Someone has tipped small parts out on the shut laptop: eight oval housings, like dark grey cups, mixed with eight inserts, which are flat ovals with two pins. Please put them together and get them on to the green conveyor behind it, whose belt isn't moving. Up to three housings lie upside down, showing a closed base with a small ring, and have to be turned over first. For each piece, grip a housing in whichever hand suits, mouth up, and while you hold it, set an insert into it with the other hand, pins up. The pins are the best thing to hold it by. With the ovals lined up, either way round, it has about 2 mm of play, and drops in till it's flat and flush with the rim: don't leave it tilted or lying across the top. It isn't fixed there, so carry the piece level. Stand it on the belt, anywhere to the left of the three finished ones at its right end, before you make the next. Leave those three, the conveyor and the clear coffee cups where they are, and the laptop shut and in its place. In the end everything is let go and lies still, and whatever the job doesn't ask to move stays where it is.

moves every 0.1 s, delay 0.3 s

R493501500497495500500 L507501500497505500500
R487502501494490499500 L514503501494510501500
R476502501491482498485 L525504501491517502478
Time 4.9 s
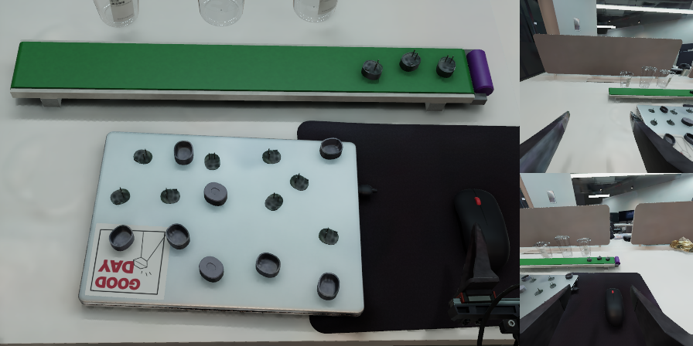C561 R566647318500511599600501500088 L422636314502503600600497498088

R468502501489476497485 L533504501489523503478
R460503501486471495476 L541505500486528505466
R456504501485467493483 L545506500485531507476
R455504500486466491476 L547506499486533510466
R455504499487466489484 L546507499487534511476
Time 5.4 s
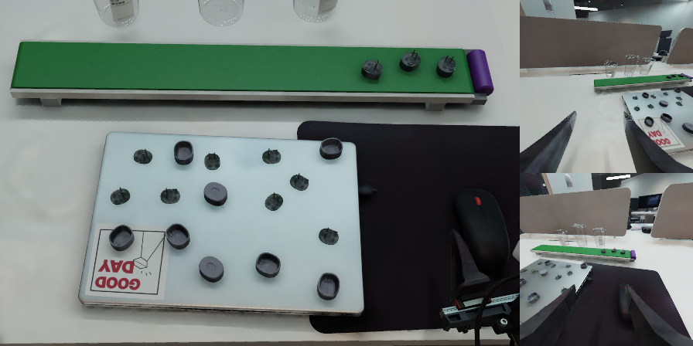C561 R557649316478526594597501523070 L431639315525518595597497475063

R461504498490469489491 L541506498490531511487
R466504497492472490500 L537506498491528511500
R475503497494479492500 L528504498494521509500
R481501497496485494500 L521503498496516507500
R490500497498491497500 L511501498498509504500
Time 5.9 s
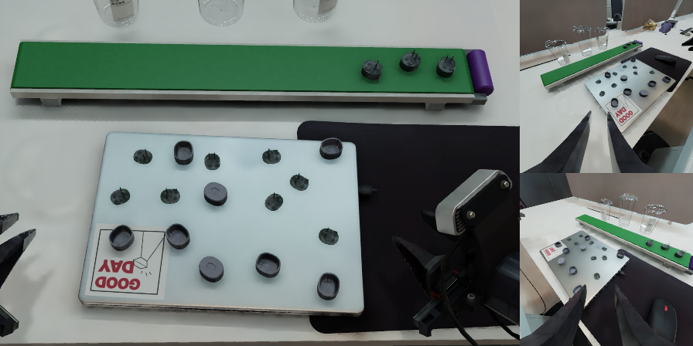C561 R540652313443551564574499567043 L452644316561544565574498432024

R496500498500496499500 L505499498500504501500
R498499498 L502498498
R498498499 L502498499
R498498499 L502499499
R498499499 L502499499
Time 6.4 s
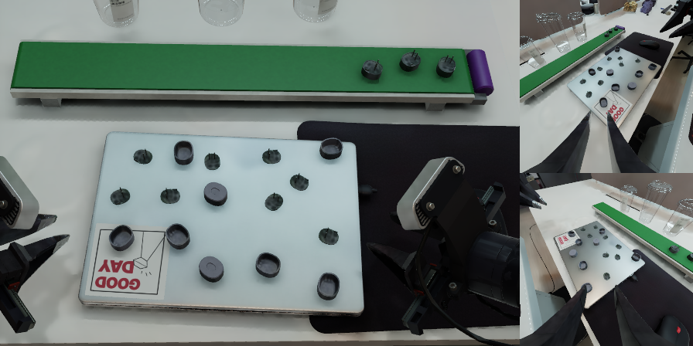C561 R536653312438559552562497578042 L459645316567553552561499421024

R498499499
R499499499
hold
hold
hold
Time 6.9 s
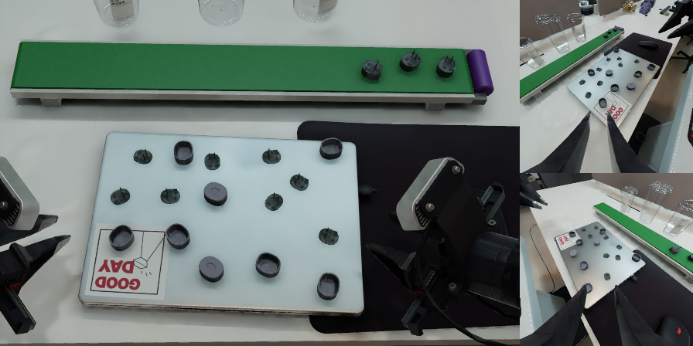C561 R536653311437558552562497579042 L459645315568553551560499420024

hold
R486511499500496500500 L503505511500507499500
R471522497499493499500 L506510523501515499500
R457534497499490498500 L510515540502526498500
R449539500501489498500 L514517550504534497500
R460530502502492499500 L516522554504539496500
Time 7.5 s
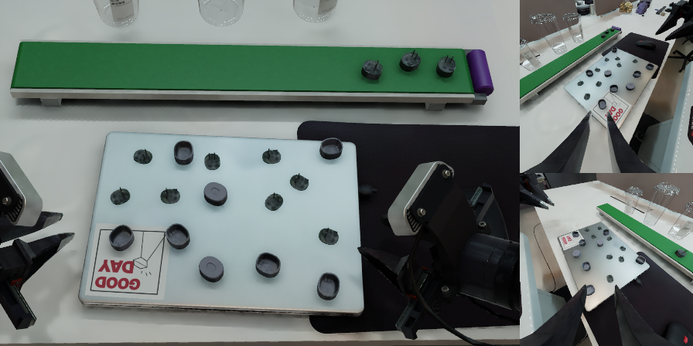C561 R532655310434558548557497582042 L460647318571553546556498417024

R473517504503496500500 L517524553503541495500
R488505505 L514522543501537495500
R497502503 L511519532499533495500
R501501503 L507509514498522496500
R501502502 L505503500497512497500
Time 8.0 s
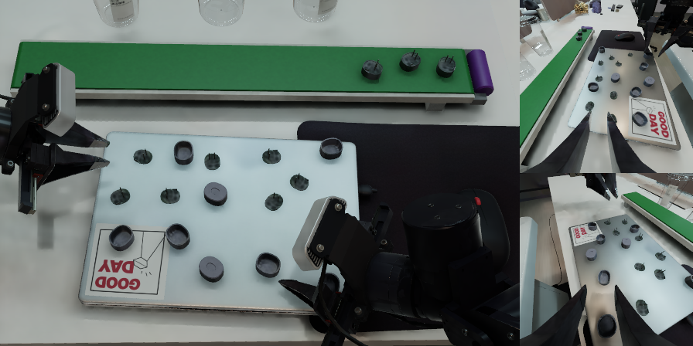C561 R515669308428560536543496590042 L466658346587549504505499400024

R502502502 L502496496498505498500
R502502502 L501496496
L500497495
L500498496497500499500
L500498497497500499500
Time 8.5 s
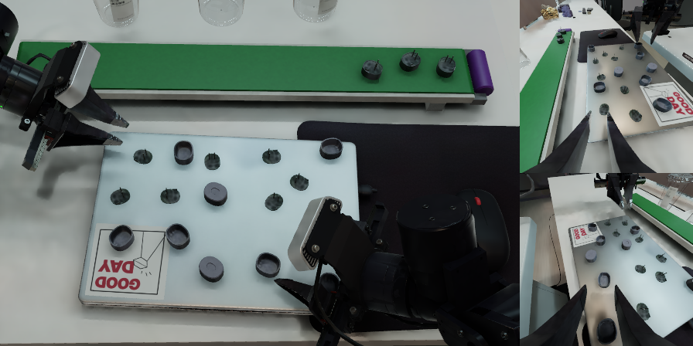C561 R514669308429559537543496590042 L468663354587547482479500402024

L500497497497500499500
L500498498
hold
hold
hold
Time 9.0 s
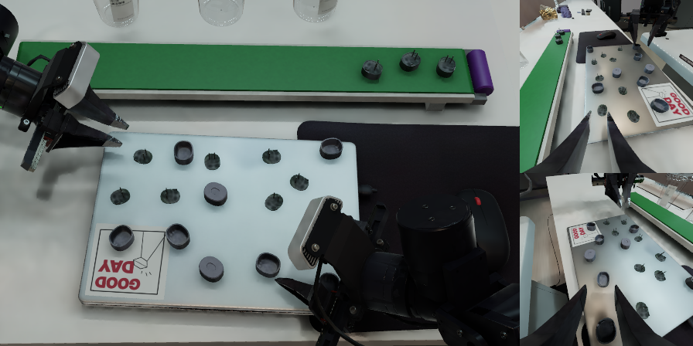C561 R514670308429560537544496590042 L468662353587546481479499402024

hold
R496504502 L504505499500502500500
R493509504500501500500 L508510498500503501500
R490513506 L513516496501506501500
R489515508500502500500 L515519497502507501500
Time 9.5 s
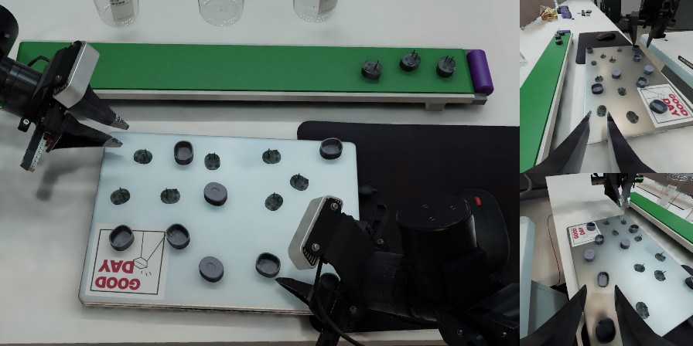C561 R514670309429560537544496590042 L468662353587545480478499402024

R491511507 L511517497501506501500
R493506505 L506512498501503501500
R495501503 L502506499
R497500502 L500504500
R498499501 L500503499
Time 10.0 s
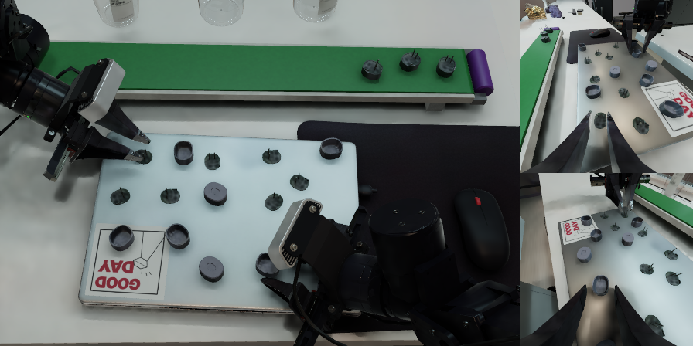C561 R510677311431561538546497589042 L474669351585545473471499404024

R498499501 L500503499
R498499501 L499502500
hold
hold
hold
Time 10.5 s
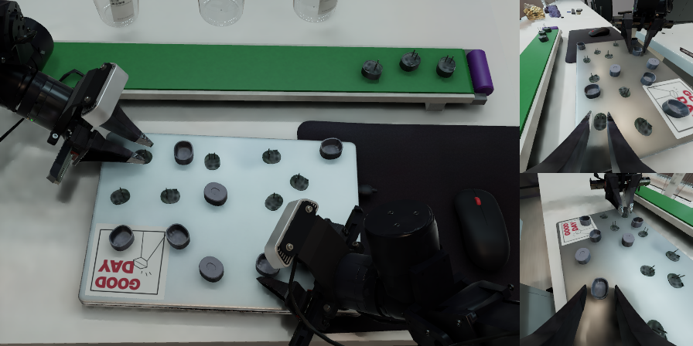C561 R510678311431561538546496589042 L474670351585545474470500404024

R500500500501500500460 L499502499500501502476
R500500500500500500460 L499502499500501501476
R500501500500500500473 L500501500500500501489
R501502499500500500478 L500501500500500500494
R500501499500500500478 L500501500500500500494
R500501499500500500478 L500500499500500500494
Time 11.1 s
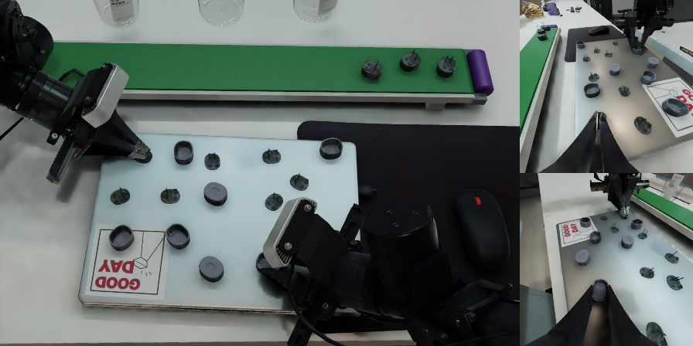C561 R509677312430560539546496589023 L474670351585546473470500405007

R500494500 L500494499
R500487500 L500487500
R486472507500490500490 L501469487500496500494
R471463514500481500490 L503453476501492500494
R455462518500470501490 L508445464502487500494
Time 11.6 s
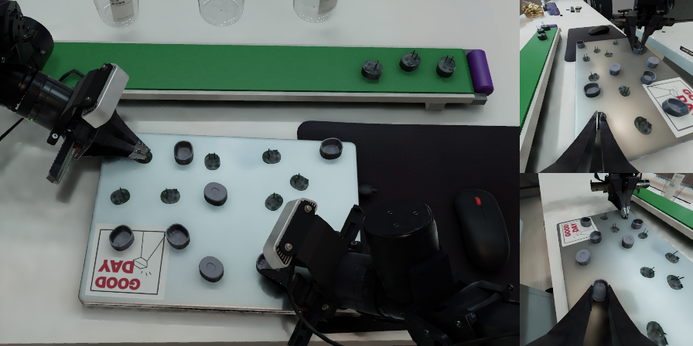C561 R509676311430560539546496589023 L474670351585546473470499405007

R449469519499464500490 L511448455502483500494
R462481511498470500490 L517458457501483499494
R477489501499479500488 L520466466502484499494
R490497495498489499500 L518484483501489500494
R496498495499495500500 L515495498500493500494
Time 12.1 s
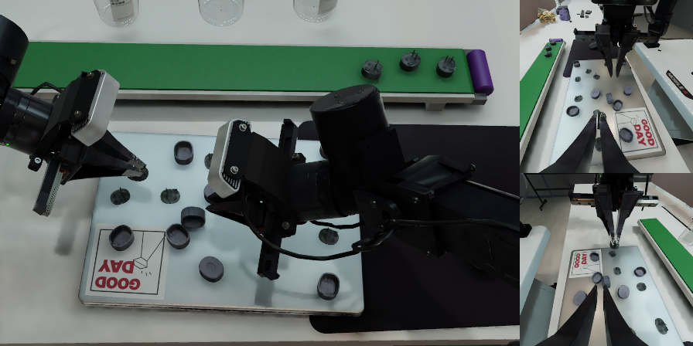C561 R493659322420558514513495599006 L477649333587548487486499401007

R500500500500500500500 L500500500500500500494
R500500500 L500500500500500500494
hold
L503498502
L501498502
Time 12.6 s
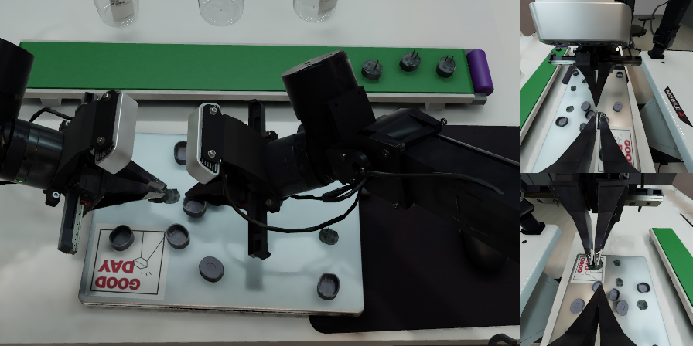C561 R490658323420559504501495600000 L483644325587548496497498400007

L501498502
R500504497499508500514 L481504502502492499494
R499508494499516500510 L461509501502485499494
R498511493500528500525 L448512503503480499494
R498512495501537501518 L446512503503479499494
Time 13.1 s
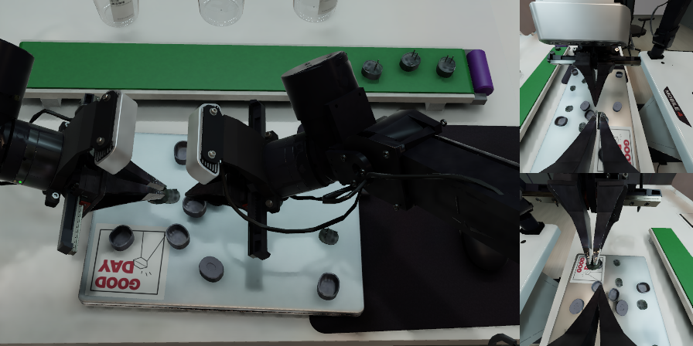C561 R490659323420560505503496600002 L482644325588548497498498400007

R498512496501542502520 L467507503503487499494
R499512498501544503511 L488500503502495499494
R501508500501536503506 L499497502
R503505502501529503500 L500498501
R503501504501517502500 L500498501
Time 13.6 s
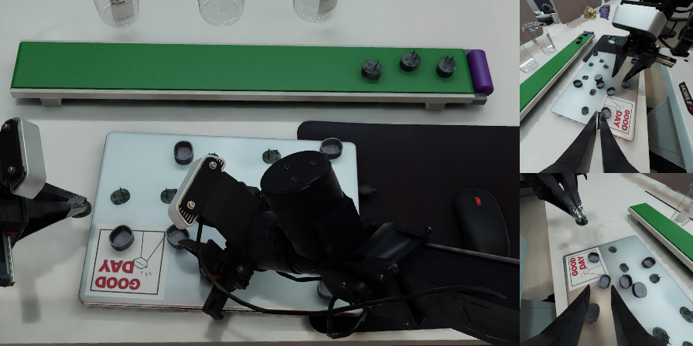C561 R487668316433562540548495588035 L463650324585548521524499403007

R502500503501508501500 L500498501
R501499504 L500498501
R500499503
R501500502
R501499502
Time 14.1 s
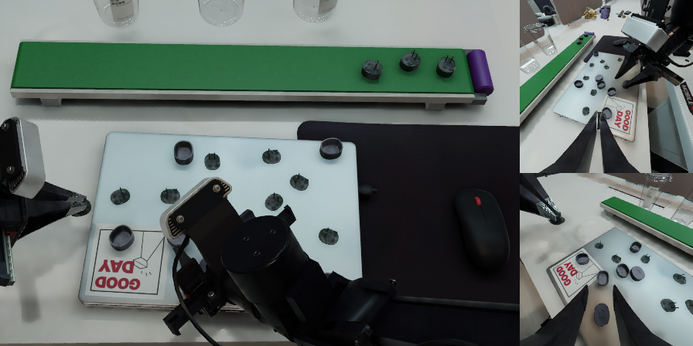C561 R486670316447561559572495569038 L463650325585547521524500403007

hold
hold
hold
R497505503
R495511505
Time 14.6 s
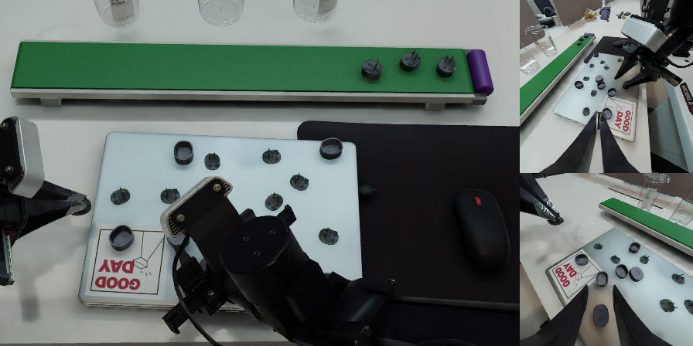C561 R486670317447560560572495569038 L463649325586547521524500403007

R492515508500499501500
R489514510
R490509508
R492504505
R495501503
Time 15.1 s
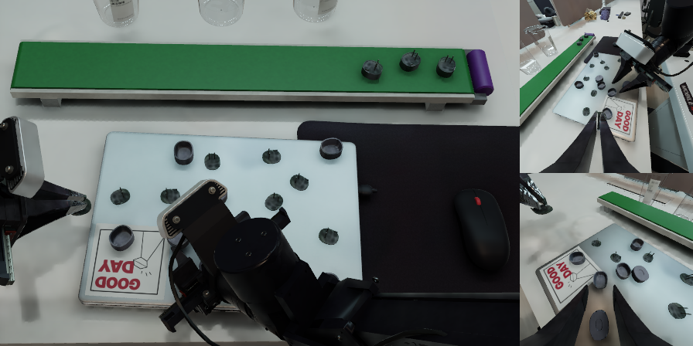C561 R485675319448561560573495568038 L463649325586547521524500403007

R496501502
R497499501
R497498500
R497498500
R498499500
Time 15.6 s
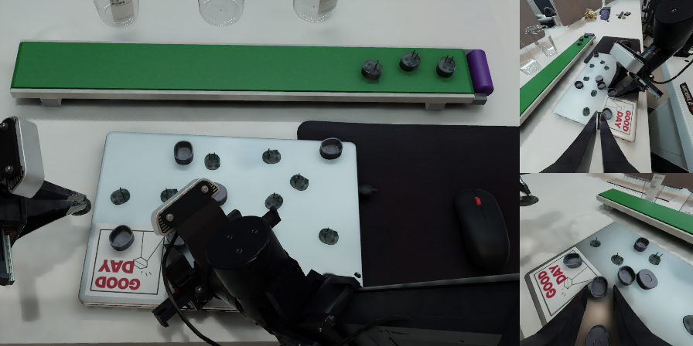C561 R482678320448560560573495568038 L463649325586547521524500403007

R497499499
R498499500
R499500500500499500462
R499500499500499500462
R500501500500500500477
R500501500500500500478
R501500500500500500478
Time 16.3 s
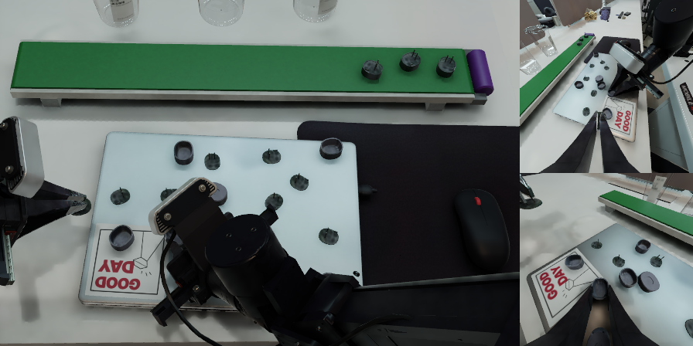C561 R482678320447560560572495569024 L463649325586547521524500403007

R501500500500500500478
R500493500 L521493502501507500494
R500487500 L541487504501514500494
R503476501500492500490 L559485505500518500494
R506470501500484500490 L566488505499518501494
R511472502500472499490 L547497503499511502494
R513478500500463499490 L524505501499503502494
R514482497500457499490 L507507502
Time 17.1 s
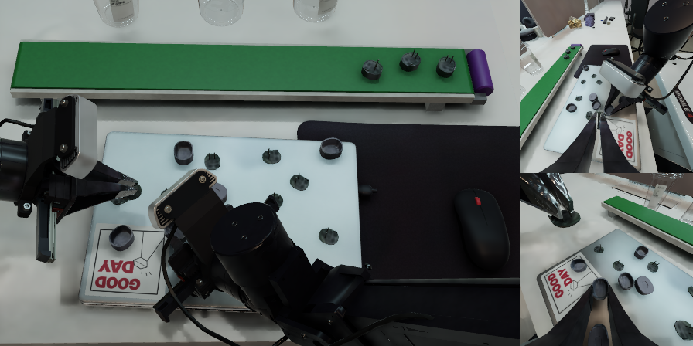C561 R482672321443559557568496573023 L480644327589545506505502400007

R514482494501456499490 L502504503
R510486491500462499490 L500504502
R509492489499470499490 L499505501
R505498489498482500490 L499504501
R503500491498491500490 L499504501
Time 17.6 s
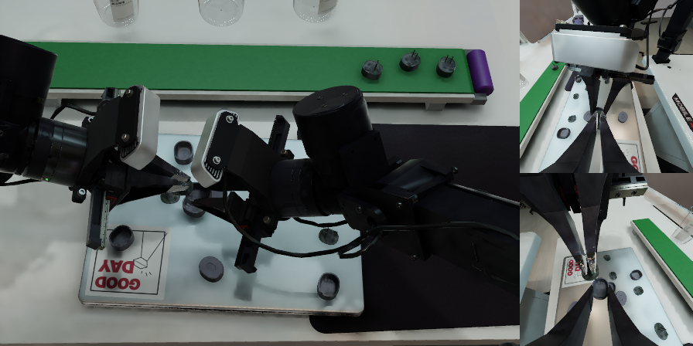C561 R491660324421558519520495598023 L489643327589545499498502400007

R500500493498496500490 L500503501
R500499496 L500503501
R499499496
R499499496
R499499497
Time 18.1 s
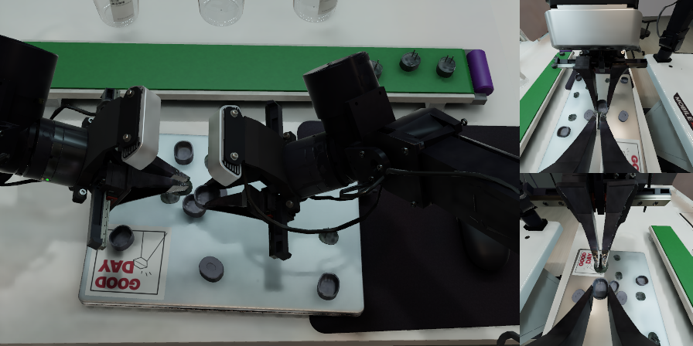C561 R494659323420559503500495600023 L489644328589546500499501400007

R500500498
hold
hold
hold
L505500499500501496494
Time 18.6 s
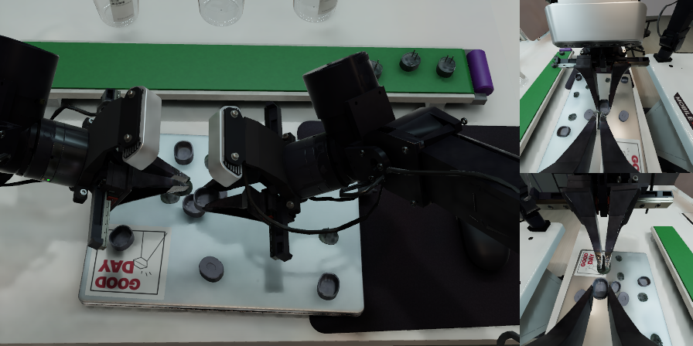C561 R494658322419559501499496600023 L489644328589547500499501400007

L511500499500501492494
L515499498500501489494
L517498498500500488494
L515498499500500489494
L512498500500501491494
L507499501500501495494
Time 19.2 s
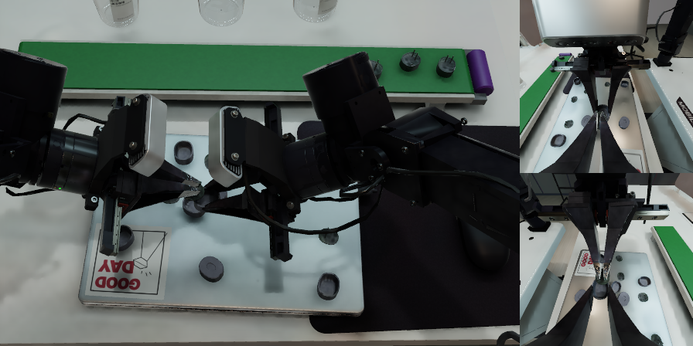C561 R494658322419559501499497600023 L493646327592539500499501400007

L503501501
L500501500
L499501500
L497500500
L495500500
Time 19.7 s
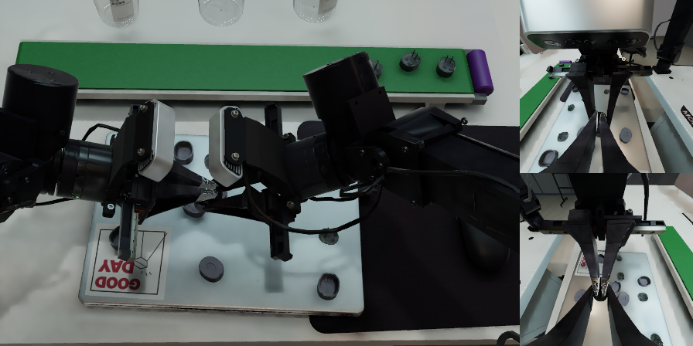C561 R494658322419559501499497600023 L497647327595531499499501400007

L494500500500500502494
L493501500500500506494
L496501501500499510494
L498501501501499512494
L500502501501499511494
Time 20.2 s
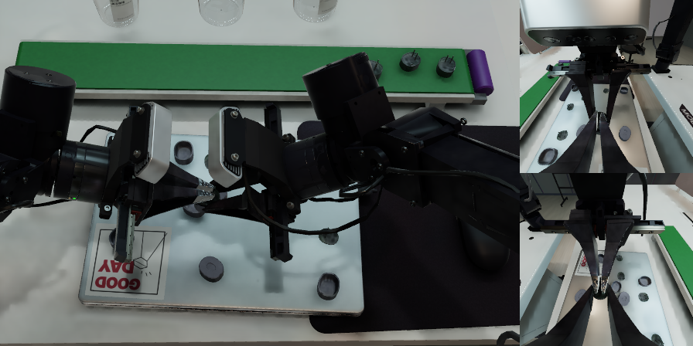C561 R494658322419559501499497600023 L496647327595532498498501400007

L502502502501499509494
L501501502501499505494
hold
hold
hold
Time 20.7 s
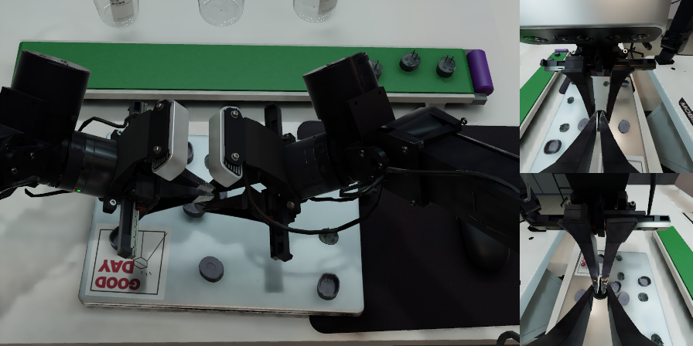C561 R494658322419559501499497600023 L496648327589545499499500400007

L499499501501500501514
L499499501500500501509
L498498501500500501506
L497496501
L489490500
L482484500
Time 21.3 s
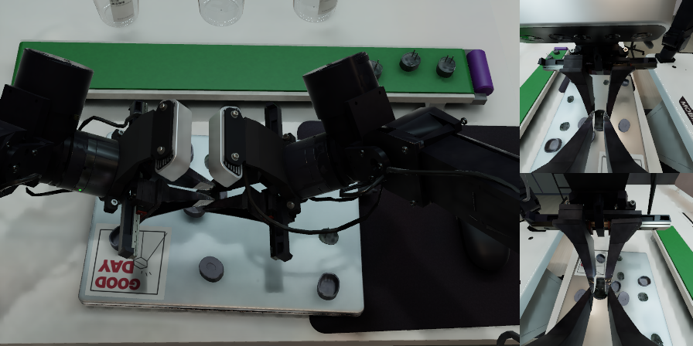C561 R494658322419559501499497600023 L496648327588547499499500400015

R495501511500503500490 L483488493500492499506
R490502521500506500490 L487496485499486499506
R483504539500510500490 L497513481499474500518
R478506550500514499490 L505525480499464501515
R474508562501517499490 L510529480498459500516
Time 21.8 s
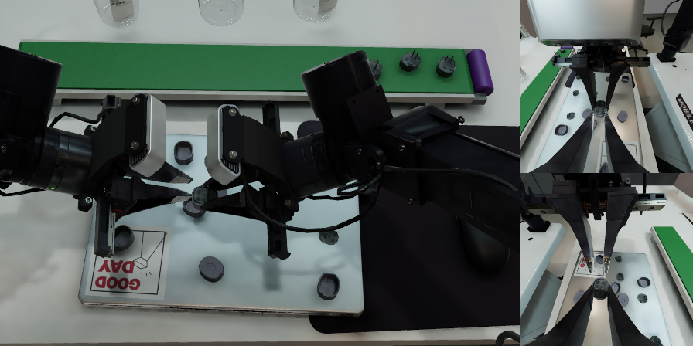C561 R493658323419558501499497600023 L489645325587548505505501400019

R471508568500519500490 L509527485498457498509
R470508572500521500490 L506520490499464497505
R470508573500521500490 L503514494499471497500
R472507568500520500490 L501504500500483497500
R475508563500519499490 L499500502500492498500
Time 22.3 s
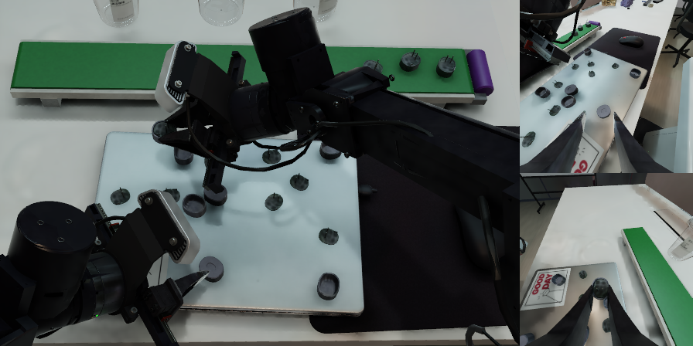C561 R479662348421558518520497598023 L493660313571554546554500416041

R481509550499516499490 L499498503501497498500
R486511540498513499490 L500499502
R493513524499509499490
R499515513499507499490
R501513506500504499490
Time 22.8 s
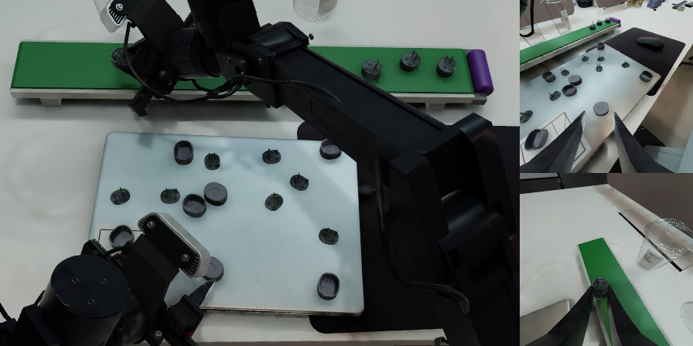C561 R463666376427557537543496590023 L493662312562552558569499428042

R500512505501503500490
R501510505502503500490
R501511504501503500490
R501507504501503499490
R501503505501503500490
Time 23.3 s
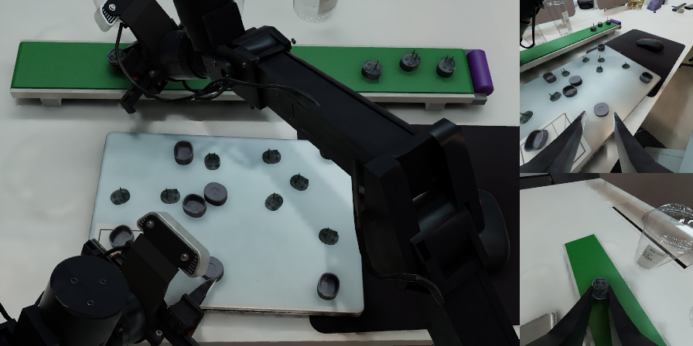C561 R461672379429559540547497588023 L493662312562552559569498428042

R502502505501503500517
R502501505501503500517
R502501505501502499514
R502501505
R502501503
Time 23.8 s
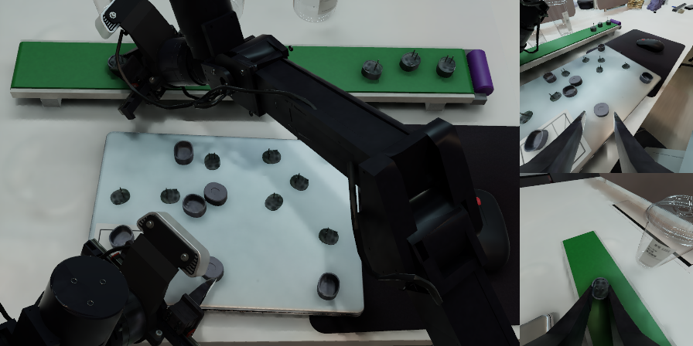C561 R461674379429559540547497588031 L493662312562552559569498428042

R502500502
hold
hold
hold
R502494500
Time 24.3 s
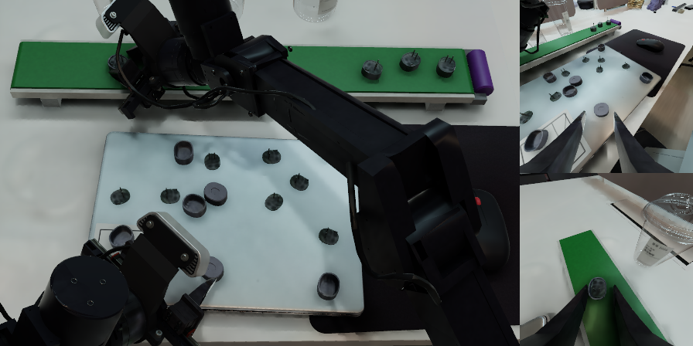C561 R461675380431559541549496587039 L493662312562552559569498428042

R504488498
R510479493
R514471489500499501500
R521472479501495501500
R526479469501492501500
R532486458500489501500
R535488451501486501500
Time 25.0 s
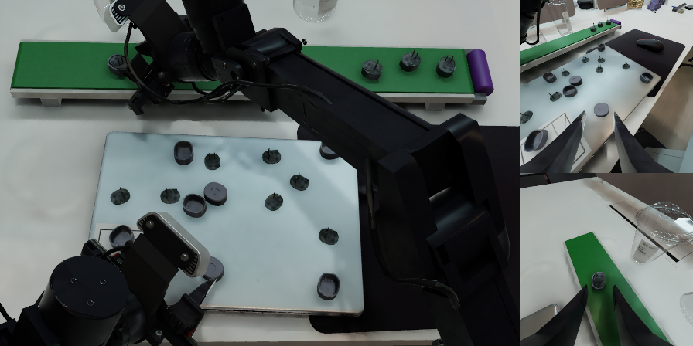C561 R466669377431560541549497587039 L493662312562552559569498428042

R540488445501484501500
R543489441502483501500
R543491441501483501500
R542493440500483501500
R538495445500485501500
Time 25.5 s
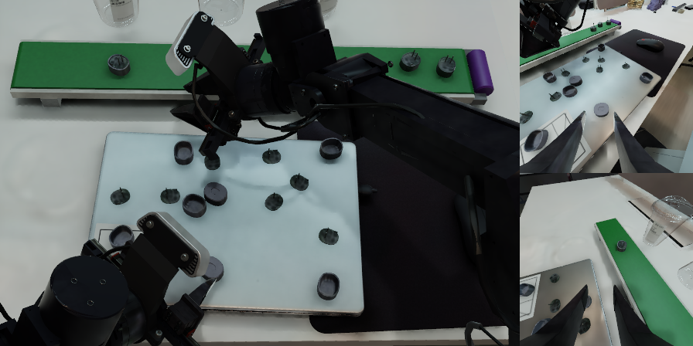C561 R486664355426561528534498594039 L493662312562552559569498428042

R534495450500486501500
R524496461499488501500
R517497469499491501500
R508499481499494501500
R502499490499496502500
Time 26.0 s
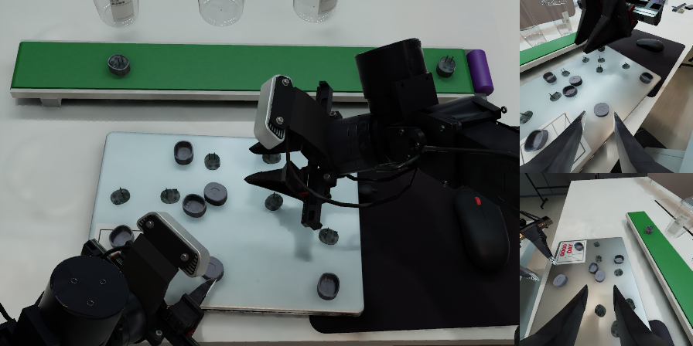C561 R507661333421560513514497599039 L493662312562552559569498428042

R499499494498498502500
R499499494498498502500
R498499495498498502500
R498498495498498502500
R499499496
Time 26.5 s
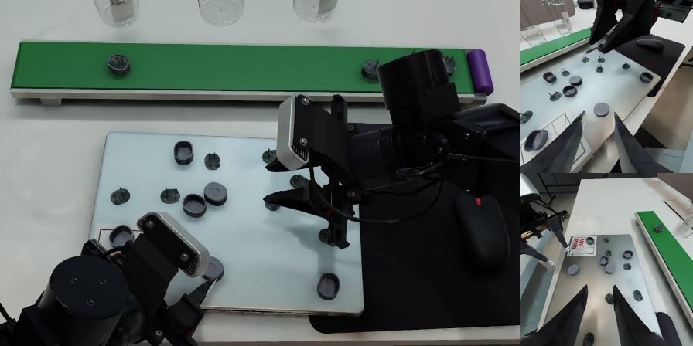C561 R511660328421560509509496600039 L493662312562552559569498428042

R500500497
hold
hold
hold
hold
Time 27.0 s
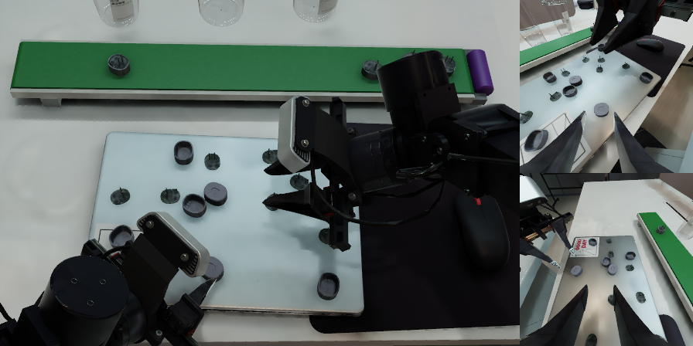C561 R510660327420559507508498600039 L493662312562552559569498428042

L502504502500499500500
L504509504500498500500
L507514507500497500500
L509515508500497499500
L508510507500497498500
L507503506501498498500
L505500504
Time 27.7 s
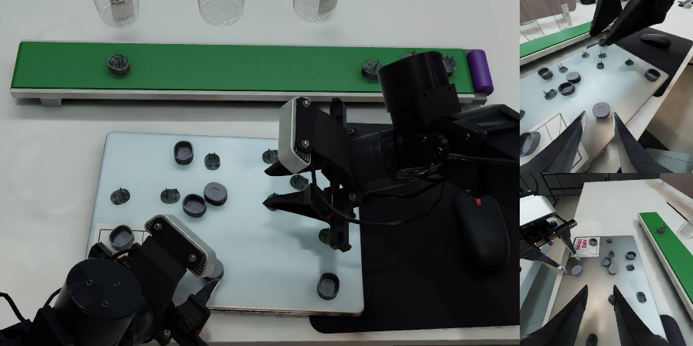C561 R510660326420559507507498600039 L494667314560553560571499430042

L504500503
L503499501
L502498501
L501498501
L501498501
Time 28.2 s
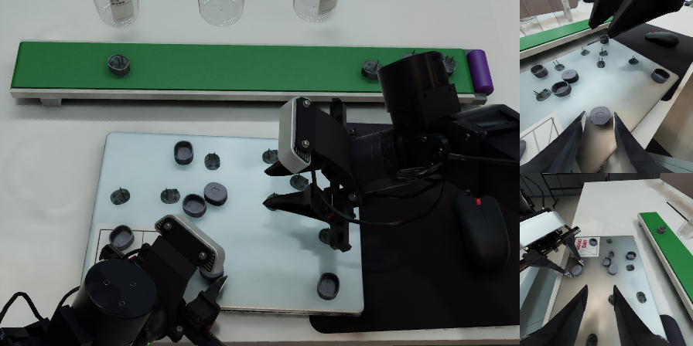C561 R510660326420559507507498600039 L496670316559552561573498432042

L502498501
L501499500
L500500500500500499460
L500500500500500500460
L500501499500500500472
L500502499500500500473
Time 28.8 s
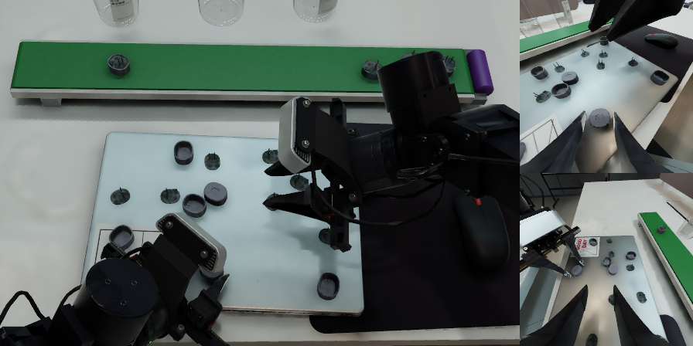C561 R510660326420559507507498600039 L496670316559552562573498432035

L499502499500500500474
L499501500500500500474
R499497500499503502500 L500494500
R499493501497506504500 L500488500
R497487502495509507500 L500476503
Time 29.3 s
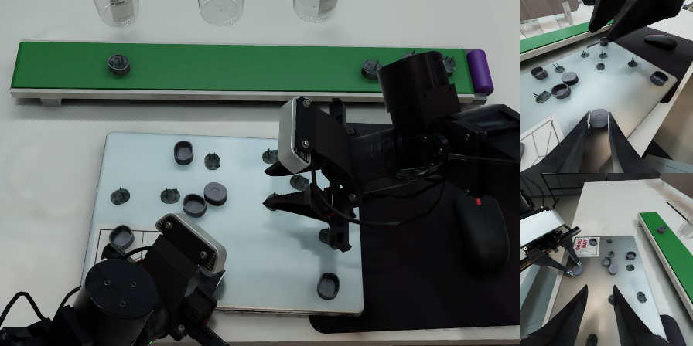C561 R510660326420559507507498600039 L496670316560551562573498432027

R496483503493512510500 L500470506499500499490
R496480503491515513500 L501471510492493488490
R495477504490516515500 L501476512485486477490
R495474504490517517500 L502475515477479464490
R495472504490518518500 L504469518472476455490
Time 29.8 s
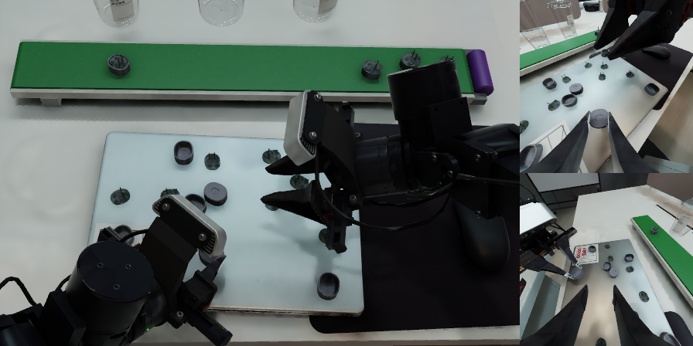C561 R509656325416553513519507598039 L497660318560550562574495433027

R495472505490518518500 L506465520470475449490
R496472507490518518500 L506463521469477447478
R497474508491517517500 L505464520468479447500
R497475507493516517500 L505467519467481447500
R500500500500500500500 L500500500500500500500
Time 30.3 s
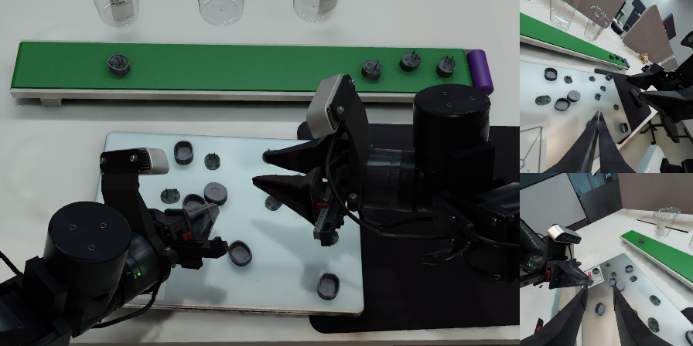C561 R504644324410534527538530587039 L496649326564536568567431473001

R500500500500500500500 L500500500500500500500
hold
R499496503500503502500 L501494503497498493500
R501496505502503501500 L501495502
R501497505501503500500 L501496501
